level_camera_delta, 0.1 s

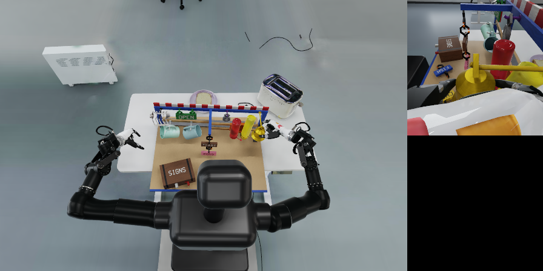R 303 1023 631, -93 36 1, 1 -1 100, 52, tips -45 110 189, -51 186 198, -51 123 149, -71 125 142, -93 128 136. L -325 1030 563, 73 68 2, -36 37 86, 91, tips -1 110 174, -4 222 177, 17 140 131, 32 150 122, 53 158 115. Camera 1299, 0 86 51, 100 0 0

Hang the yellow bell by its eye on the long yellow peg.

R500500507500500500452t500499500i500500500 L500500500500500500501l500500500
